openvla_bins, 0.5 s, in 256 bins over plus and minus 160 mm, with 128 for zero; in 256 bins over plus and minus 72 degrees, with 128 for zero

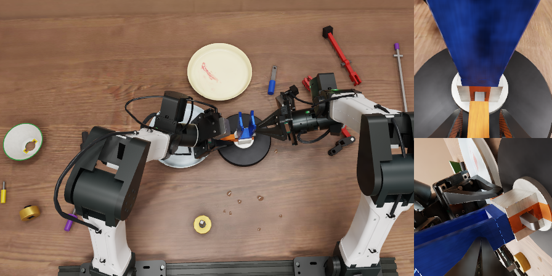R 127 -23 886, -94 17 29, 34 61 72, 0. L 55 1 927, 88 6 47, 12 93 -34, 30. Camera 917, -1 -32 -95

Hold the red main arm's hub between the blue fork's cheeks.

155 125 128 129 129 126 0 117 121 99 127 128 128 83
